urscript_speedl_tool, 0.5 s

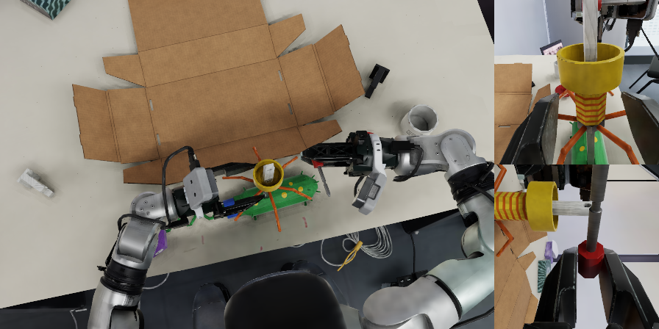R 92 713 218, -100 0 -2, 0 -100 1, 14. L 12 773 192, 96 3 27, 27 0 -96, 47. Camera 933, 0 96 27, 100 0 0

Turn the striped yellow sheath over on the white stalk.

speedl(in_tool([0.000, 0.000, 0.000, 0.00, 0.00, 0.00]), a=5) # right
rq_move(255) # right
speedl(in_tool([-0.001, 0.000, 0.028, -0.01, -0.01, 0.00]), a=5) # left
rq_move(247) # left
